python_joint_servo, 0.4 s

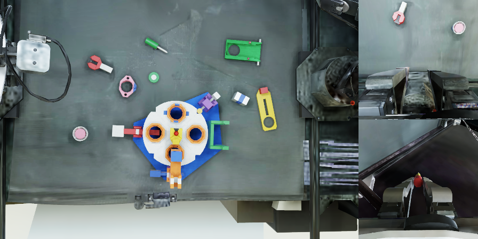R joints -35 28 0 -13 1 77, 364 67 143, 50 71 -49, -12 62 77, 16. L joints -2 -36 32 0 89 -3, -7 287 241, 0 -8 -100, -100 0 0, 26. Camera -122 0 852, 3 -6 -100, 0 -100 6
right.servo_j([-0.619, 0.490, -0.007, -0.236, 0.019, 1.347])
right.gripper.move(0.016)
left.servo_j([-0.042, -0.621, 0.555, -0.002, 1.551, -0.053])
left.gripper.move(0.026)

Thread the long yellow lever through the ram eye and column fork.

right.servo_j([-0.615, 0.407, -0.034, -0.060, 0.210, 1.476])
right.gripper.move(0.000)
